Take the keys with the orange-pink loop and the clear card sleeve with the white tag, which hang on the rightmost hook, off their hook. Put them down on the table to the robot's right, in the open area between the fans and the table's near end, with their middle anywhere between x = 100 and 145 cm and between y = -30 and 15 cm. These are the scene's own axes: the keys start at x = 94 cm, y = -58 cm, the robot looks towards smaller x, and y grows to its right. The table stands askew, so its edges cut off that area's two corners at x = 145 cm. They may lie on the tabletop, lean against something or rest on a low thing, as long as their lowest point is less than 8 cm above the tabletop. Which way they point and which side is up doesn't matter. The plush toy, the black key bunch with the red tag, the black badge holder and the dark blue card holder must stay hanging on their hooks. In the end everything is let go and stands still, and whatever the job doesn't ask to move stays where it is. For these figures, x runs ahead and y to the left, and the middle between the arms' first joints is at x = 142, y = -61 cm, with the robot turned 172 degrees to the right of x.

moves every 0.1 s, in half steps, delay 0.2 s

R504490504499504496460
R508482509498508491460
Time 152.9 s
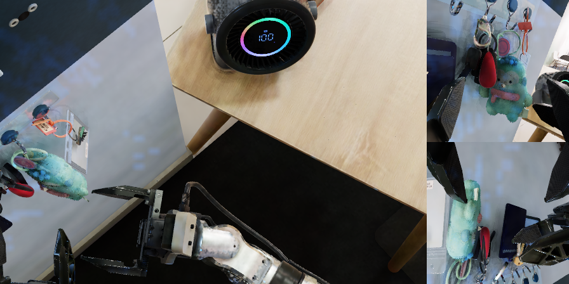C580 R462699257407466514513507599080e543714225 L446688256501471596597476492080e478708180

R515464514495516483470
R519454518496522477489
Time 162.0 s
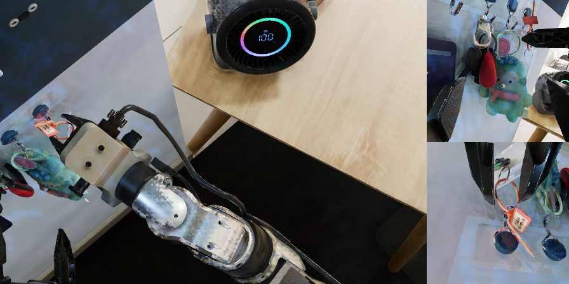C580 R457676285422522558559499580023e521692243 L446688256501471596597476492080e478708180

R512484484
R508494488
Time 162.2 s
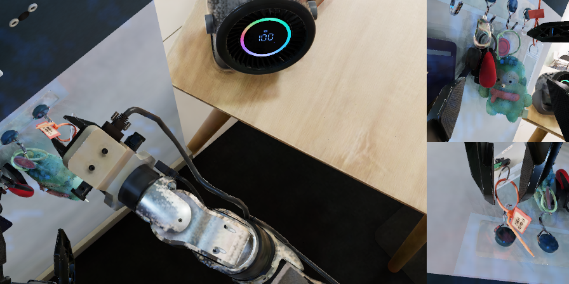C580 R458674283422522558559499580023e520691243 L446688256501471596597476492080e478708180

R500500492
R498502494
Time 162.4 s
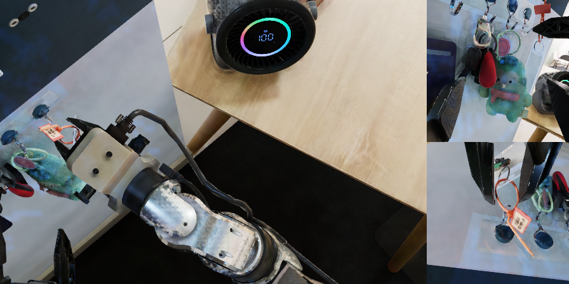C580 R459672283422522558560499580023e519690243 L446688256501471596597476492080e478708180

R496504496
R496504496
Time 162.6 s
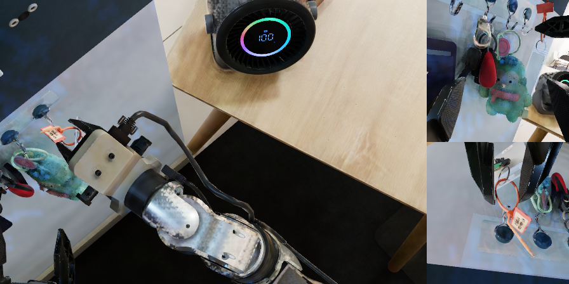C580 R460672282422522558560499580023e519690243 L446688256501471596597476492080e478708180

R496502496
R496504496
R496504496
R496504496
R496504496
R496504496
R497504497
hold
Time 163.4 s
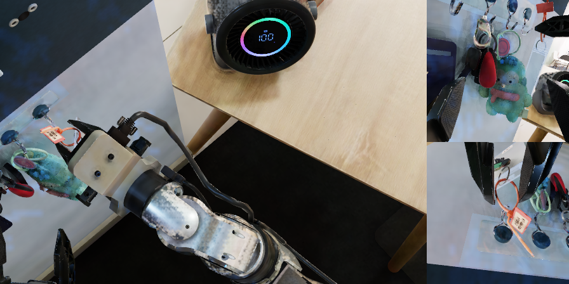C580 R460672282422522558559499581023e519690243 L446688256501471596597476492080e478708180

hold
hold
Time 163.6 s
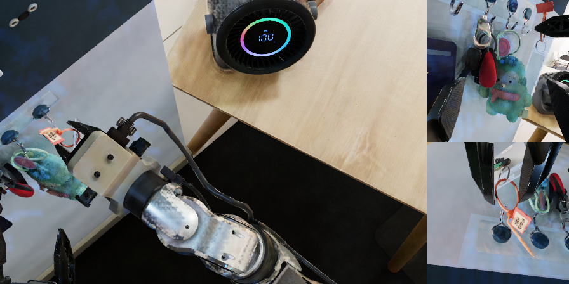C580 R459672282421522558559499581023e519690243 L446688256501471596597476492080e478708180

R506504495503494503490
R513502491507490507490
R535504482515480508490
R548502473524470508490
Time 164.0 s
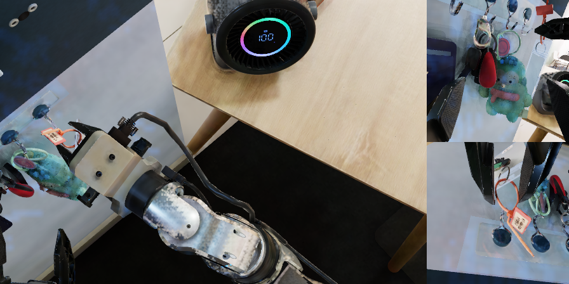C580 R460673282421522557558500581023e521691243 L446688256501471596597476492080e478708180

R560514474526468499490
R560524474525470492490
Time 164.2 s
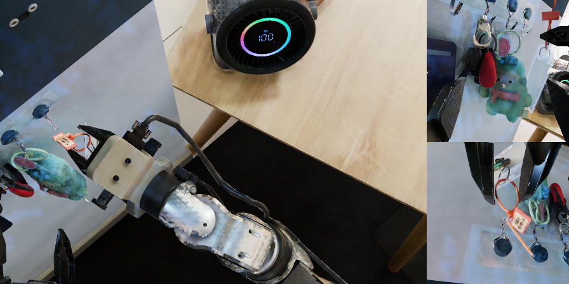C580 R464675281417518553553497585023e526695244 L446688256501471596597476492080e478708180

R548522479522476491490
R547528487516480485490
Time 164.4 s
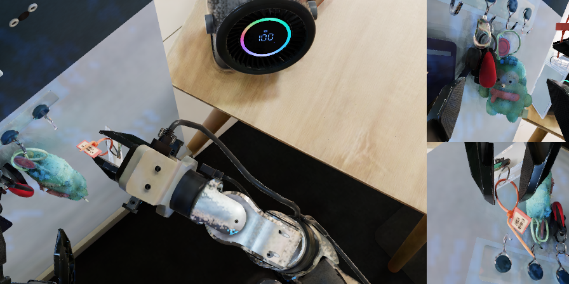C580 R470677279413516546545490589023e534698247 L446688256501471596597476492080e478708180

R551536497514484480490
R549536504513490478490
